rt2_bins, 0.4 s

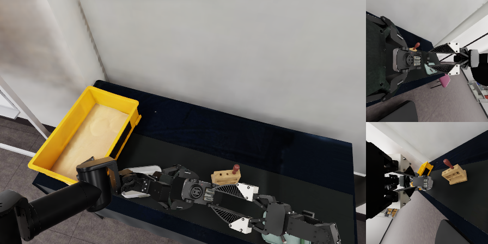R 435 -2 242, 16 86 -49, -90 -8 -44, 47. L 452 61 193, 29 -79 -53, -90 -5 -43, 76. Camera 179 20 1058, 51 17 -84, 31 -95 0

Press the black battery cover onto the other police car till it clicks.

0 128 130 128 134 129 126 254 128 128 128 128 128 128 145
